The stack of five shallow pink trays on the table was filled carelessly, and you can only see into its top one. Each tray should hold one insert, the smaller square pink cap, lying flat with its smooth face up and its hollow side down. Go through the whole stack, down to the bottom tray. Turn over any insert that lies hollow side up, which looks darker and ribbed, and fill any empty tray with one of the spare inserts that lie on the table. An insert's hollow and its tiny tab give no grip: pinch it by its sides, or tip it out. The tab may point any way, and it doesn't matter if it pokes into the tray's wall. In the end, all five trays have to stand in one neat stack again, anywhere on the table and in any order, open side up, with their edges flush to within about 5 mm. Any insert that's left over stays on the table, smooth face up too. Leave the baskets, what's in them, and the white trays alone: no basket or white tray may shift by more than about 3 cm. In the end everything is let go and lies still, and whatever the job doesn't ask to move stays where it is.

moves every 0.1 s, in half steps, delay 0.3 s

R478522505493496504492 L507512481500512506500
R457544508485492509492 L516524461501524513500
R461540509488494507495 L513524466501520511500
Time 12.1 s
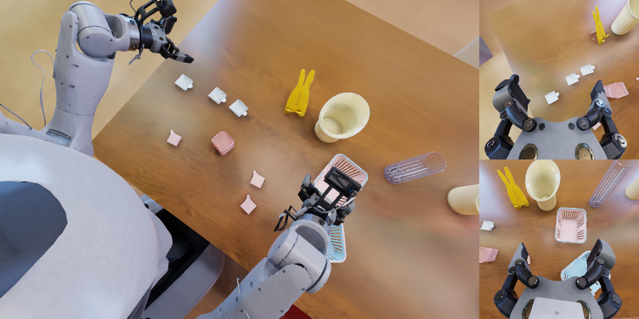C575 R562661270551558564579499438121e480656177 L461654378572558538545503411121e385652290

R463540507488494507488 L511522472502516509493e454488519
R454548509485492511489 L512524468501518511493e446484526
R446556511483490512493 L512530462501522513494
R465534508488494507500 L506520475500514508500
R465534510488494507489 L506520477500514508500e469486523
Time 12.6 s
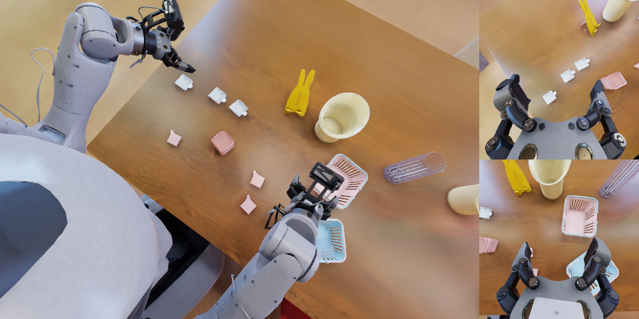C575 R552672272543568559583498444104e479656177 L465659370573563527529508405115e379651293

R456544512485492509489 L510522469499518510500e461482531
R445552513485490511493 L511528464501522513500
R465532508490494508500 L508520477500514508500
R465534510488494507489e512500503 L508518477500514508492
R458542512485492509489e515500508 L512520470502518509492e473480532
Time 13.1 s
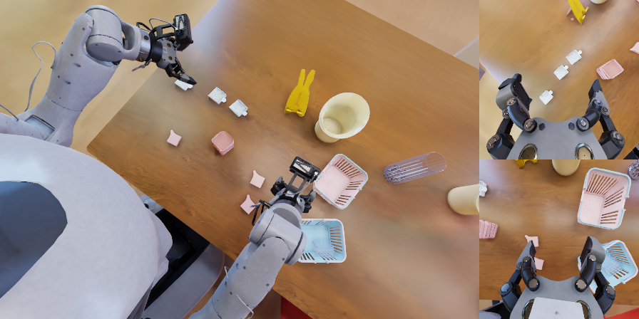C575 R541683274533579552586497450093e479657179 L467664363571569516512511401114e372647299

R450552512483490510493 L515524465501522511495e469474542
R469532507488494505500 L504520476502514509500
R465534510488494505490 L508518477502514509500
R456542512485492509490 L512520470501518511500
R445552513483490512493 L513524464501522511500e490476541
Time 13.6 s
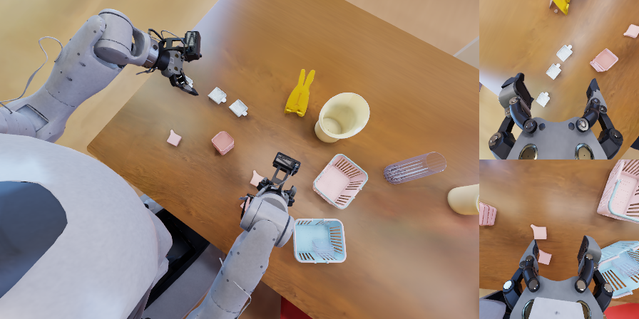C575 R531693276524586545590498456082e480657181 L470668356568573508498512401107e368643305

R468530511490494508500 L508516477500514506500e482474537
R468530511490494506493 L507524471501518511492
R458540510488492507493e510500517 L518530455502528515492
R467530508490494506500e512500511 L522534444502534517491e519478548
R491510504 L522534446502534517495e521472555
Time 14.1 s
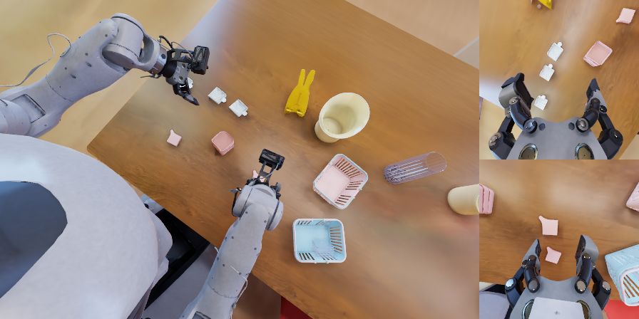C575 R522702278516592535592499461070e480657185 L472673349562578499482513402105e368640312

L519536449504534517494
L521536448504532517500
L524534446502532517493e546484540
L524534446500532516495e546478545
L511522474503520511500
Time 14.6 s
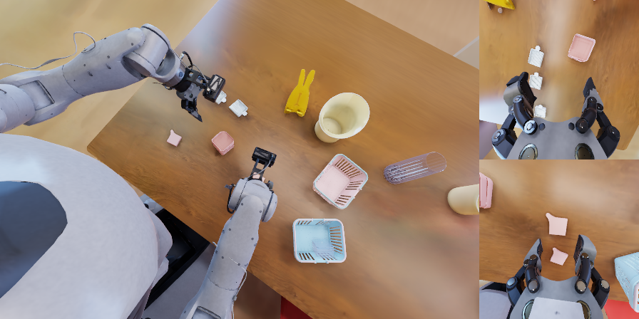C575 R518706279512594532593500463066e481658186 L478682336546587484452510413094e374636321

Re516498494 L511518474502518509500
Re518498494 L512520470501520511500e533484525
L513520466499518510500e533478531
L506512483502512507500
L505512487503510505493
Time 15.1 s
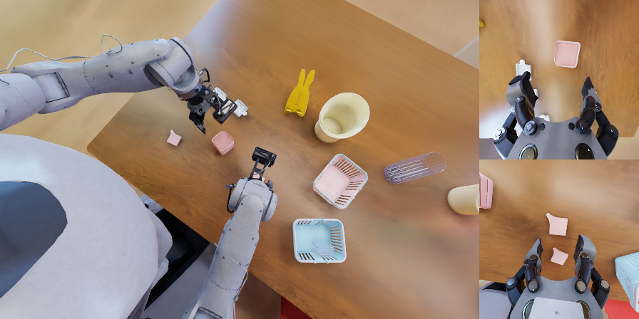C575 R518706279513594532593500463066e482657186 L482688325533591476434504425089e383634328

L506512485501510504493e520482519
L506510485501510504495e518474525
Re516498494 L502508492503508505500
Re518498492 L502508490501506504500
L505508489499508504500e518482517
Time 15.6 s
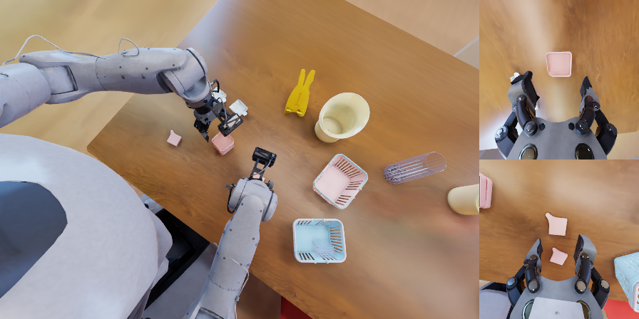C575 R518706279513594532593500463066e483657186 L484691321526593474427502432083e389630332

L505508489501508504500e519476521
L500506498503506505500
L500504498
hold
hold
